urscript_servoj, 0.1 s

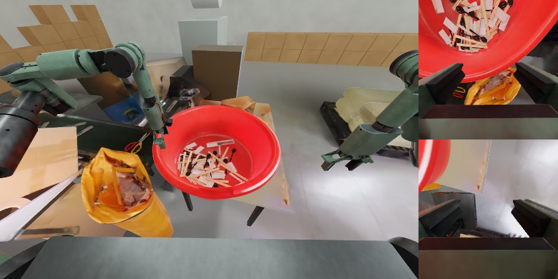R joints 148 -40 -93 -116 104 143 73, 395 -457 324, -1 0 -100, 2 -100 0, 75. L joints -11 60 -12 -100 -103 94 -4, 523 211 346, 0 -1 -100, -99 -11 0, 75. Torso joints 597. Base. Head 0 45. Camera 105 1 766, 71 3 -70, 2 -100 -2
servoj([2.5853, -0.6948, -1.6297, -2.0186, 1.8238, 2.4880, 1.2739]) # right
rq_move(0) # right
servoj([-0.1854, 1.0513, -0.2102, -1.7486, -1.7971, 1.6413, -0.0661]) # left
rq_move(0) # left
set_torso([0.597])
set_base([0.000, 0.000, 0.0000])
set_head([0.0000, 0.7817])

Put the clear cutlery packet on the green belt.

set_base([0.008, -0.006, -0.0178])
